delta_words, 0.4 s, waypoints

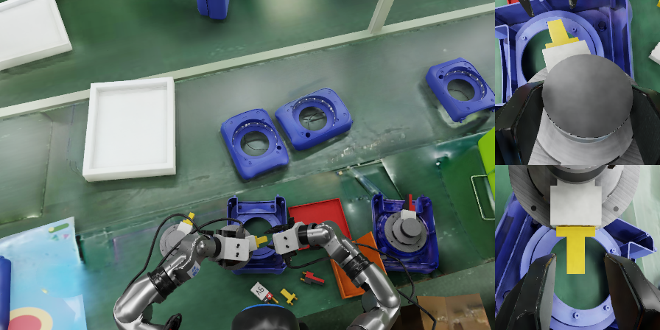R 54 1031 260, -79 61 6, -23 -37 90, 31. L -25 1016 231, 57 80 15, -9 25 -96, 52. Camera 1167, 0 91 42, 100 0 0

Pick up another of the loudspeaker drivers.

R right 9 down 2 away 4 tipaway 1 ccw 1 tipright 1 close 1 L right 0 tipaway 0 close 41
